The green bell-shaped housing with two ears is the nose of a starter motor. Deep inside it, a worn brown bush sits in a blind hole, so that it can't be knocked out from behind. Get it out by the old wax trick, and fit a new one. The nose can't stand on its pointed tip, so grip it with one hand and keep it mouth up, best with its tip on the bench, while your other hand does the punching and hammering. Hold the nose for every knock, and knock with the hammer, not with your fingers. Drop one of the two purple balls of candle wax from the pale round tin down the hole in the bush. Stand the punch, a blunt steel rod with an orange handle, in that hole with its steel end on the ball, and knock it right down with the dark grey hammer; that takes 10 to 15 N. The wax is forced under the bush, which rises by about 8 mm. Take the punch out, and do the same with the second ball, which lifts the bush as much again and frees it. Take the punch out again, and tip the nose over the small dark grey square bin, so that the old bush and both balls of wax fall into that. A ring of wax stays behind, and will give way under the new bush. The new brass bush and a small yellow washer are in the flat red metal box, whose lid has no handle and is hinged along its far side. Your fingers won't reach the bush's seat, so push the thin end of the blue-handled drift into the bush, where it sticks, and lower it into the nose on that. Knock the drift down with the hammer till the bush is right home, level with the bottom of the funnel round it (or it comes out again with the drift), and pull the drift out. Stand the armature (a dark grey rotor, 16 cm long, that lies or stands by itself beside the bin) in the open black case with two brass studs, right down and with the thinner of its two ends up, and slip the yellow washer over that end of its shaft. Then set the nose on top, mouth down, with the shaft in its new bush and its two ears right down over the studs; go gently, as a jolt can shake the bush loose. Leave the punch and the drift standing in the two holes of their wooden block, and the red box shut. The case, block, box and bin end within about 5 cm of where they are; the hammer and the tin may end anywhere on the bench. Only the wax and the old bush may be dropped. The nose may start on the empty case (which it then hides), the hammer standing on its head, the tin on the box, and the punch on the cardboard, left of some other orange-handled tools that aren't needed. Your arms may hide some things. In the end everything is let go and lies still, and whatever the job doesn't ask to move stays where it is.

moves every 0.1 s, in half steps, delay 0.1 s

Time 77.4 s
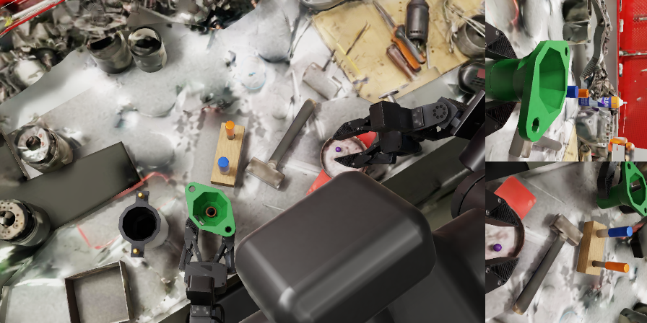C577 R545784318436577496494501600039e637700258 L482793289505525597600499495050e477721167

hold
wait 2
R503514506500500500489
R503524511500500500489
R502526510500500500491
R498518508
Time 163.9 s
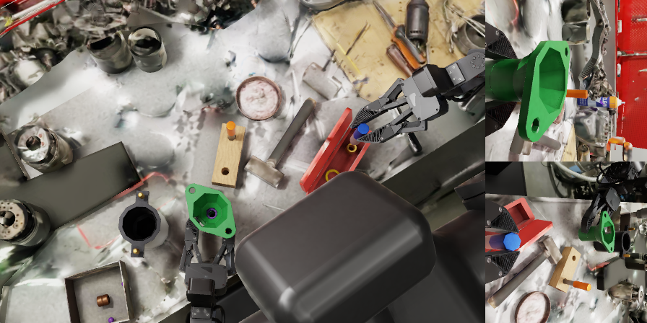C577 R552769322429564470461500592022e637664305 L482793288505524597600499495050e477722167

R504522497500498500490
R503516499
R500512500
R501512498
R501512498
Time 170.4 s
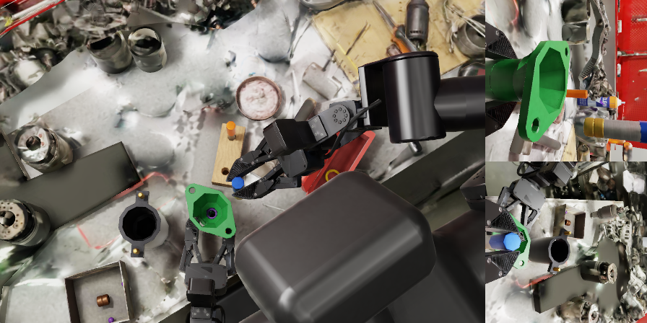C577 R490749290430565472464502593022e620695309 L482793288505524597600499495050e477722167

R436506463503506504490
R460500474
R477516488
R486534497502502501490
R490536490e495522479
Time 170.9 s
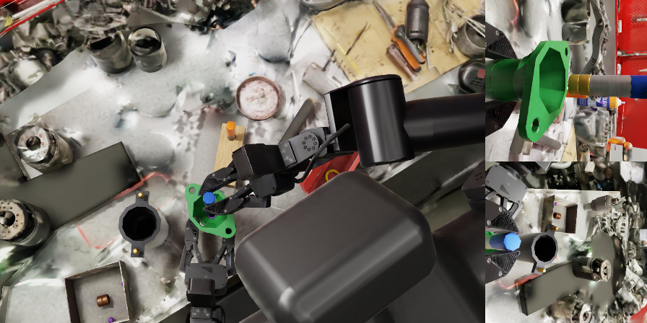C577 R481753286428565475467500594022e611706308 L482793288505524597600499495050e477722167

R494520490e498516483
R497514494
R498514499
R501518498
R500514496
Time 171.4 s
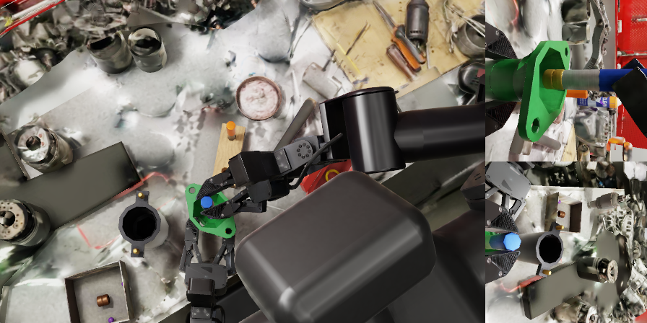C577 R480759285428565475467500595022e610709305 L482793288505524597600499495050e477722167

R501512498
R499510497
R498510499
R499510497
R499504497
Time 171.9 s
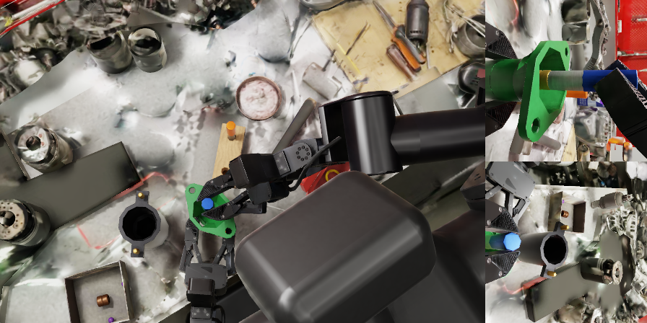C577 R480763285428565475467500595022e611709304 L482793288505524597600499495050e477722167

hold
hold
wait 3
R503502499
R505504498
R507510499
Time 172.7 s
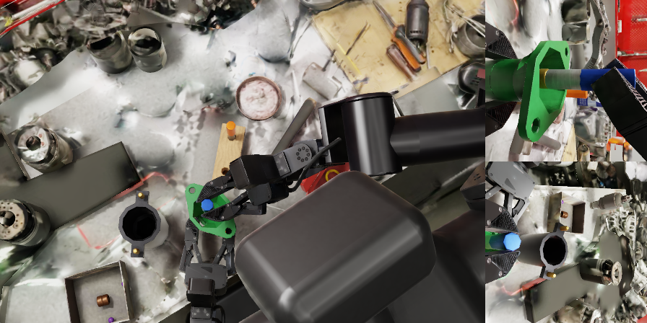C577 R480763284428564475467500594022e611709304 L482793288505524597600499495050e477722167

R504510500
R502512501
R501514503
R500512500
R500510500
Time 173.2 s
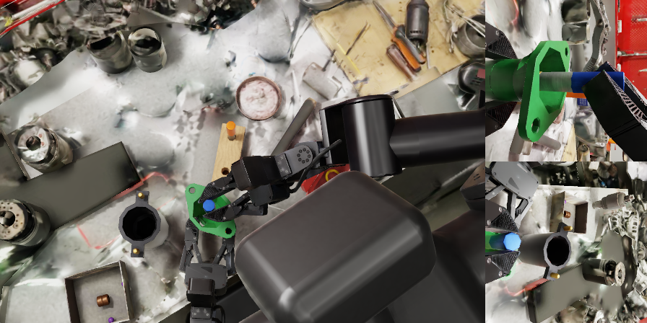C577 R480765284428565475467500594022e611709304 L482793288505524597600499495050e477722167

R500512500
R500510500
R501506498
hold
hold
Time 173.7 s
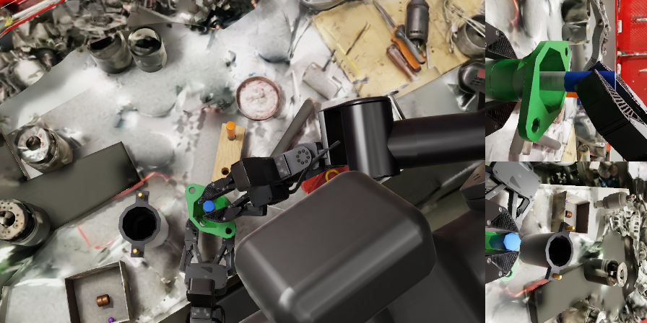C577 R480767284428564475467500594022e611710303 L482793288505524597600499495050e477722167

hold
R500502500500502500528
R500500500500502500528
R500500500500500500524
R502498501500500500510
R527474510
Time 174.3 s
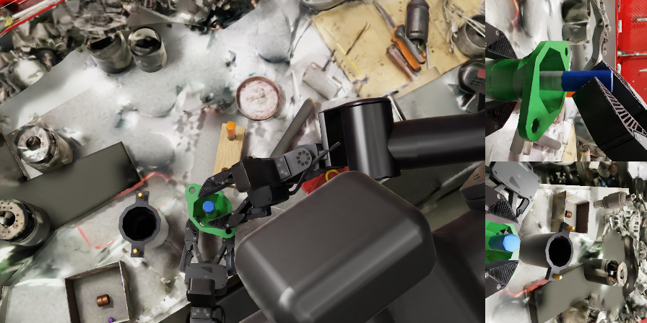C577 R480767284427564475468500595048e613708303 L482793288505524597600499495050e477722167

R552450521
R558474540510490503500
R553506549518480505500
R542522540513488500500
R537530540513486498500
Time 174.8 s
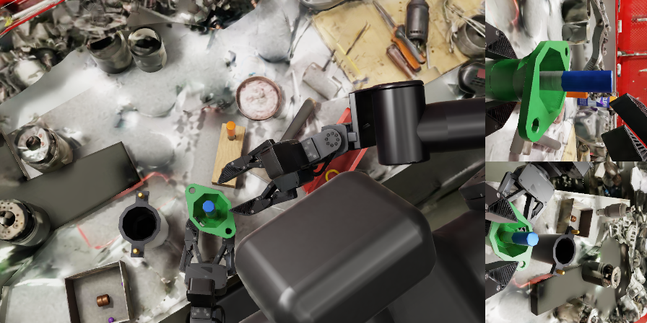C577 R492762291428564473459492591049e621698306 L482793288505524597600499495050e477722167

R538538543516476495500
R530534541514484494500
R528532537513486493500
R536542539516478488500
R526534536512486490500
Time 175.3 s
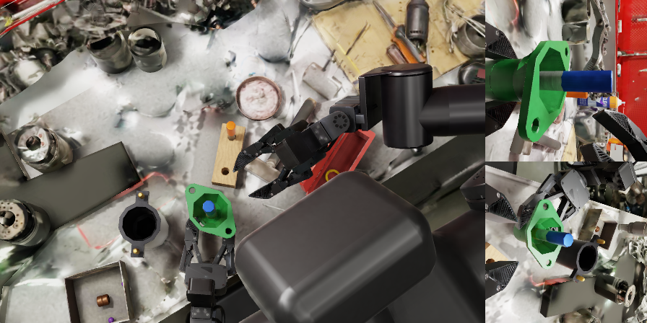C577 R500771299438572468441484579049e622695309 L482793288505524597600499495050e477722167

R521532534511486488500e488510505
R529546536514478482500
R514528533510490490500
R516530529509490487500
R526546532511482479500
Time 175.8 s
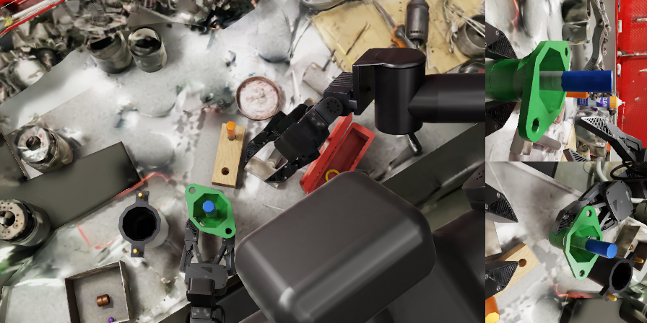C577 R506780306452581467429485568049e618697311 L482793288505524597600499495050e477722167

R515530526508490486500
R510526524508492486500
R517534523508488481500
R513532523507490483500
R507518517505494491500
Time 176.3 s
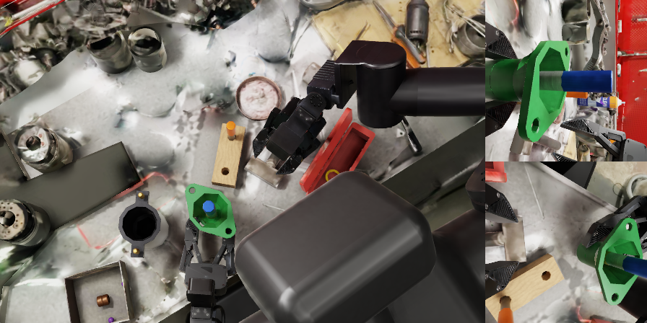C577 R511789311469590469420492559049e612699314 L482793288505524597600499495050e477722167

R506514514504496493500
R510518515503496490500
R507518513503496490500
R505514512504496493500
R506512510504498493500
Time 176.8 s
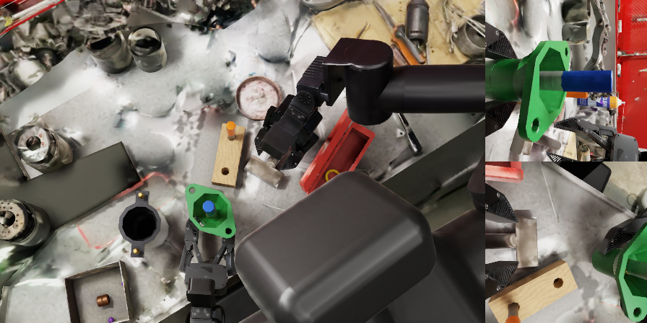C577 R513793314476592470417497555049e608701315 L482793288505524597600499495050e477722167

R506510510501498494500
R504510509501498494500
R504510509503498495500
R503508506503498495500
R503506506
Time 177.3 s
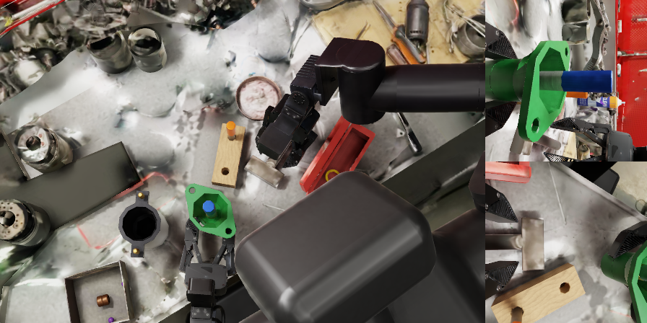C577 R514796315482594471415500553049e605702316 L482793288505524597600499495050e477722167

R500502504
R500500504
hold
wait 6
R502514501
R502526501
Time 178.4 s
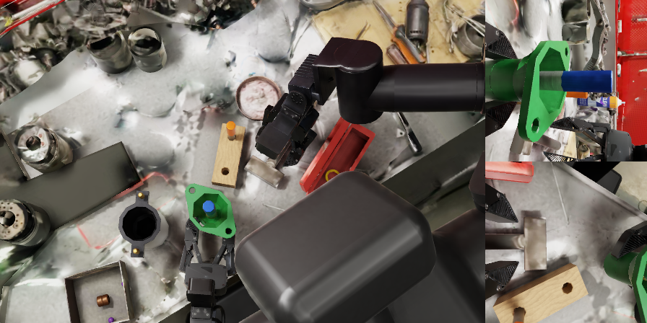C577 R514796316483594471415500553049e604702316 L482793288505524597600499495050e477722167

R503528499499502502500
R501524498
R501514498
R499510497
R499512497
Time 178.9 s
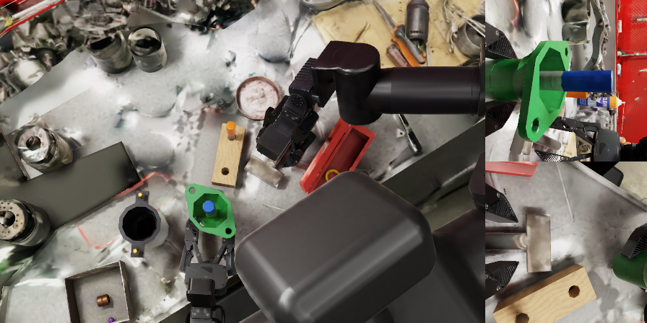C577 R514801316482594471416500554049e603704315 L482793288505524597600499495050e477722167

R501514498
R501514498
R501514498
R500510496
R500504496
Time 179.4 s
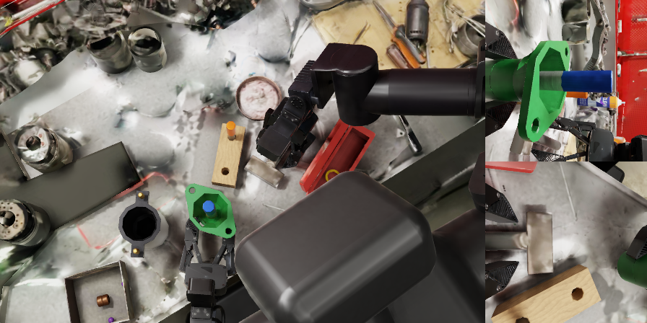C577 R514804316482594471416500554049e602705315 L482793288505524597600499495050e477722167

hold
hold
hold
R498502499500500500460
R500500500500500500460
R500500500500500500461
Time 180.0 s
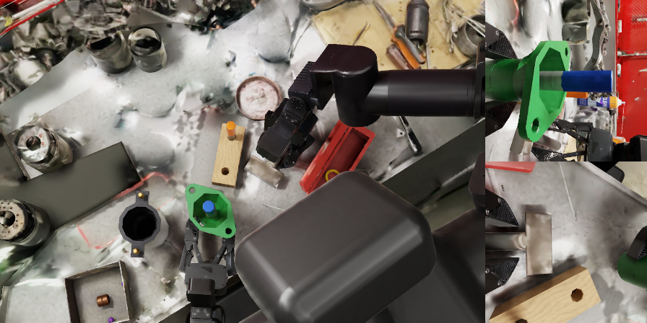C577 R514805316482594471416500554023e602705315 L482793288505524597600499495050e477722167

R500500500500500500478
R500500500500500500478
R500500500500500500477
R496460500502500505490
R492420498503498511490
R476402498505492525490
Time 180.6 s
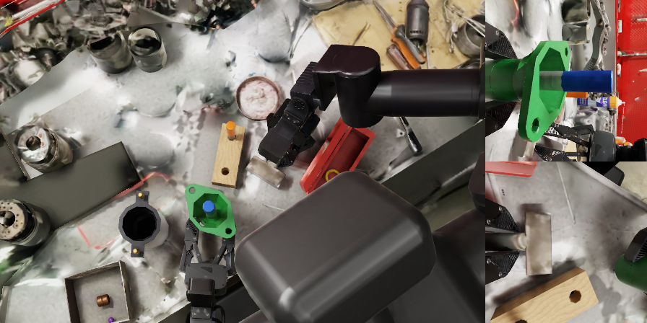C577 R515798315480594472416498553023e606702315 L482793288505524597600499495050e477722167

R467408498508488536490
R469420495510490537490
R471424491510490537490
R469424486509488539490
R469426486510490537490
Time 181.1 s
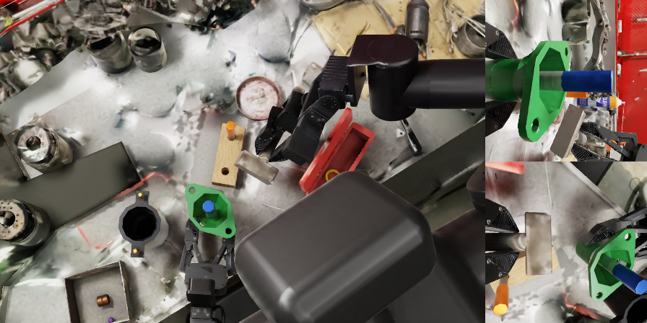C577 R507778313453585476417466543023e617693314 L482793288505524597600499495050e477722167

R467430485512490538490e531480485
R466432482512488538490e526484485
R467436480510490537490
R467438480512490538490
R467440478512490538490
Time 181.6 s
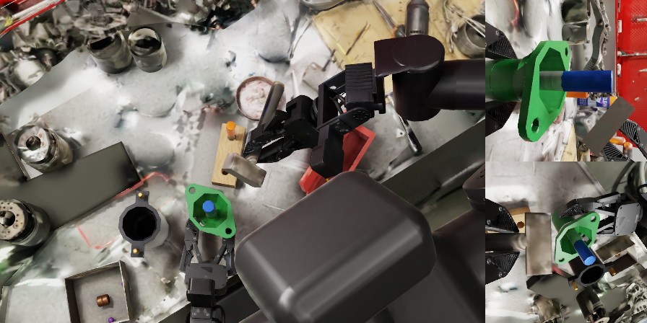C577 R500763308429567479430436531023e624689311 L482793288505524597600499495050e477722167

R467442473512490538490
R467446473512490538490
R467448473510490537490
R466452475510490537490
R466454475511490540490
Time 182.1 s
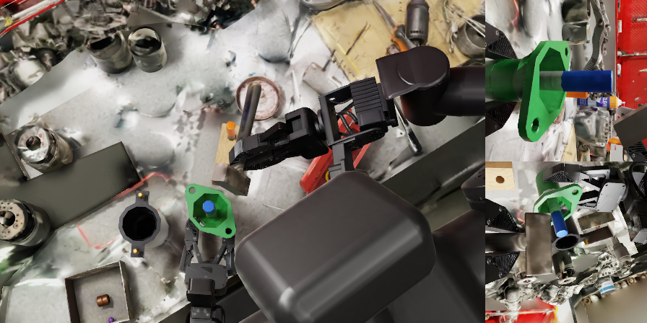C577 R492752302413544478452414517023e625690310 L482793288505524597600499495050e477722167

R467458473509490539490
R468462474510492537490
R468466474509492539490
R469470472509490539490
R471476473509492539490
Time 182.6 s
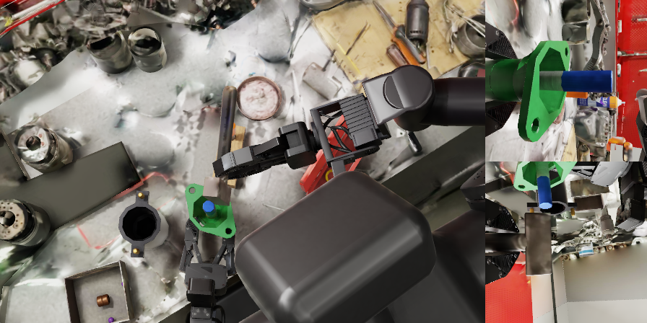C577 R486745295405516473483402503023e621697308 L482793288505524597600499495050e477722167

R470476475509492539490
R481506485504496522490
R490530497498500508490e479532484
R496548503
R495552504
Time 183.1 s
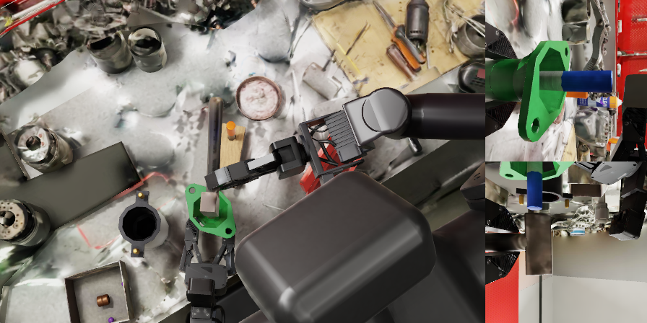C577 R483751291405502469498400499024e614706305 L482793288505524597600499495050e477722167

R494542506
R502548505
R506540506
R504532505
R507532504504500493490
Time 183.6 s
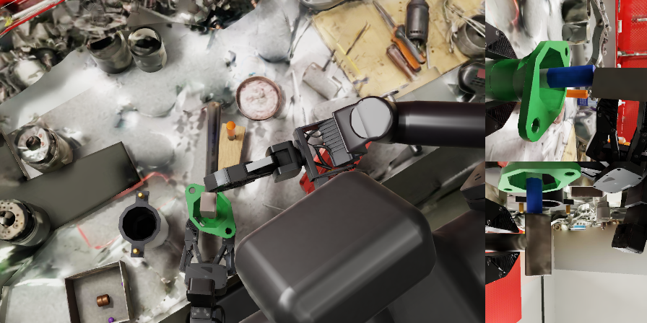C577 R482755292405496470504400502024e610710304 L482793288505524597600499495050e477722167

R508534502505500491490
R508534502505500491490
R506510501505500491490
R506486501505500491490
R505464503503500495490
R498442504
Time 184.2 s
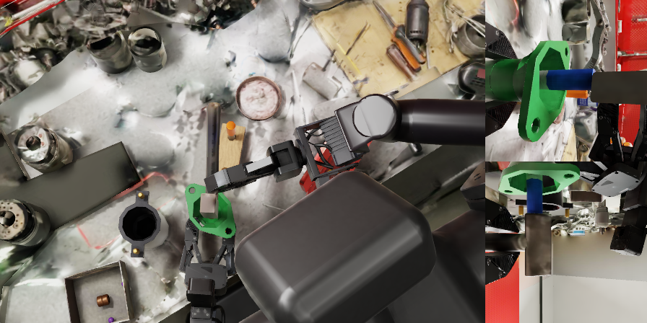C577 R483755291405503469497400499024e612708304 L482793288505524597600499495050e477722167

R493446505
R494466503499500506490
R495484504
R495484504
R495484504
R494482503
R494482503
R494482503
R494482503
R494482503
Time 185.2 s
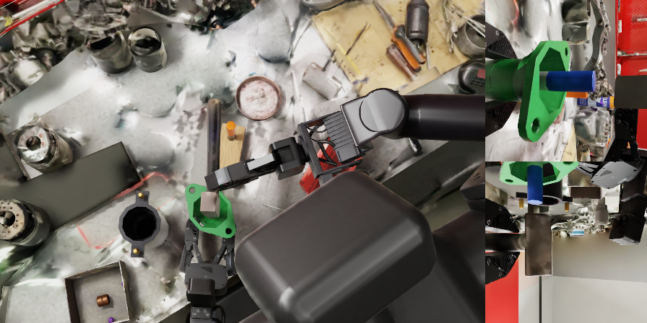C577 R483751292405503469498400499024e614706305 L482793288505524597600499495050e477722167

R495484504
R496488503
R497494501
R498496499
R500496500
R500496500
R500496500
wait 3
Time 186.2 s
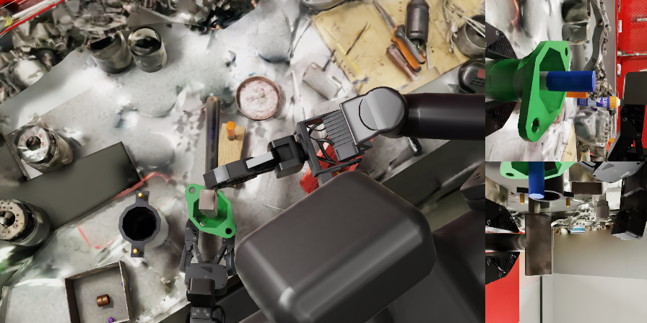C577 R482749292405501469499400499024e616704305 L482793288505524597600499495050e477722167

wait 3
R513500509497508485490
R525502520493514471490
R533506522492514468490
R533510520493514467490
R532514517493512467490
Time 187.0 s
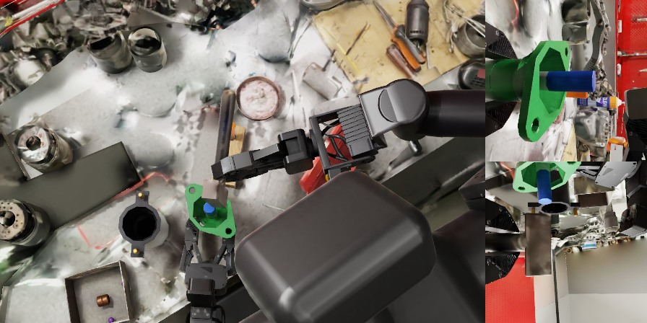C577 R487750297405522479477403507024e622698305 L482793288505524597600499495050e477722167

R530516516490512468490
R530524516491512466490
R530526516491510466490
R530528516488510467490
R528530520490510468490
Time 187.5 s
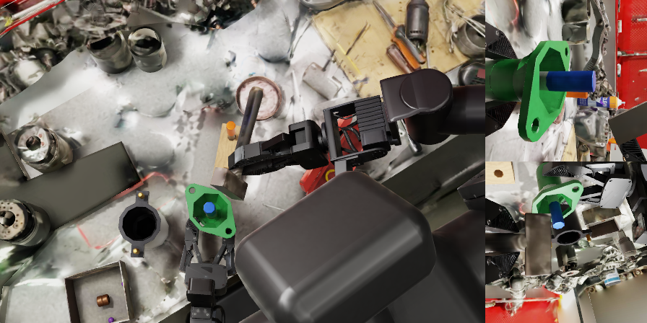C577 R495756302414549486449416521024e628690306 L482793288505524597600499495050e477722167

R525534520491510466490
R525536520491510466490
R525536518490508468490
R525540518488508467490
R522544518488508467490
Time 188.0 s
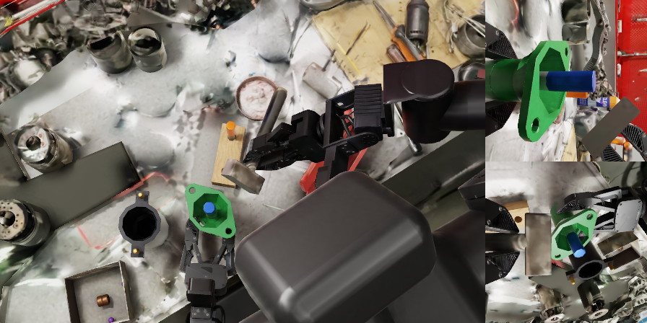C577 R502767307432572486428440535024e626690307 L482793288505524597600499495050e477722167

R523546521490508468490
R523552521488508467490
R524556519487508466490
R524558519487508466490
R524562519487506466490e457544500
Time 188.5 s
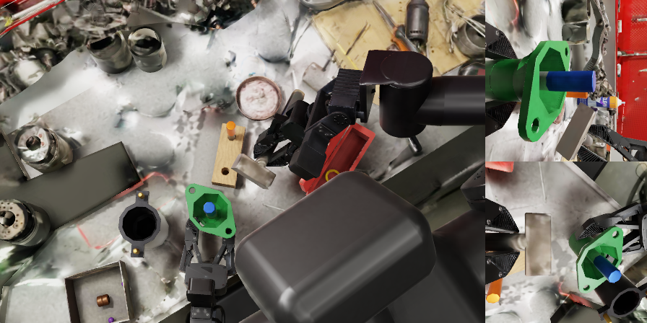C577 R508780312456588481417469547024e619697309 L482793288505524597600499495050e477722167

R525564518487506466490e453546500
R522562518487508468490
R515540515492504480490
R512536511496502486490
R514538508494502486490
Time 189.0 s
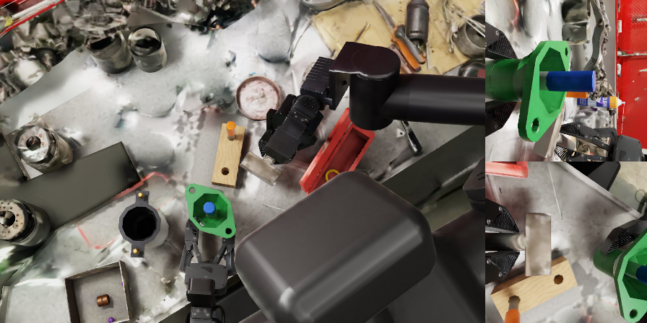C577 R512793315474593474416492553024e609705310 L482793288505524597600499495050e477722167

R516540504494502486490
R513532505496502486490
R512518502498500490490
R508516502
R506518501
